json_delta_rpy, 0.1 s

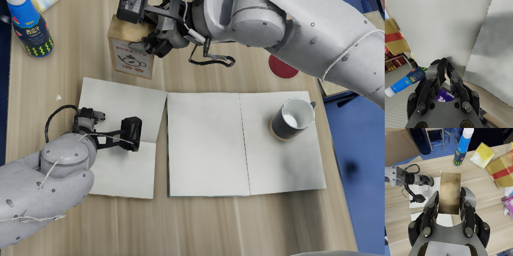R 531 154 287, 25 70 -67, 96 -26 9, 48. L 459 262 52, 66 -13 -74, -73 14 -67, 0. Camera 168 184 859, 29 -18 -94, -12 -98 15

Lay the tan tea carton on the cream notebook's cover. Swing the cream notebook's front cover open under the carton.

{"right": {"grip": 0.03}, "left": {"position": {"x": 0.4, "y": 0.4, "z": 0.0}}}
